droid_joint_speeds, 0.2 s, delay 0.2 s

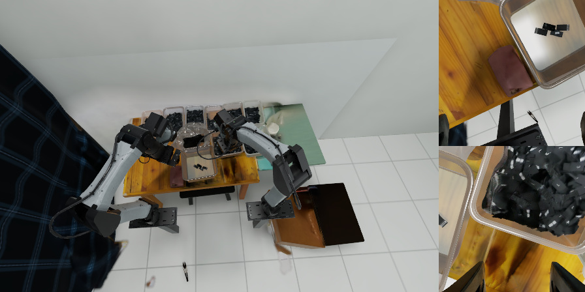R joints 33 89 70 -58 1 7, 270 -93 605, 20 11 -97, 44 -90 -2, 49. L joints -27 70 76 -84 0 -4, 194 166 696, 19 -10 -98, -39 -92 2, 98. Camera -178 -47 1428, 49 -1 -87, -6 -100 -2

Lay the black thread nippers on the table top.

[-0.87, -0.21, -0.08, -0.07, -0.02, -0.14, 0.13, -0.84, 0.25, -0.49, 0.37, 0.22, -0.23, 0.07]
